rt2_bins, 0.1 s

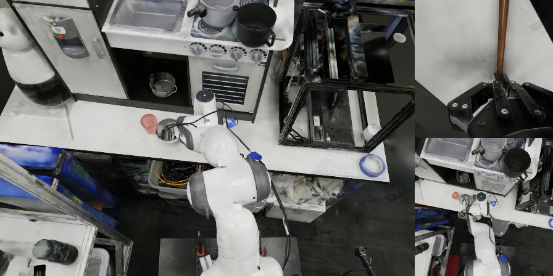R 611 107 19, -1 1 -100, -68 73 1, 10. Camera -42 100 1296, 46 0 -89, -1 -100 0

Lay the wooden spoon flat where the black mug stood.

0 128 128 128 128 128 128 255
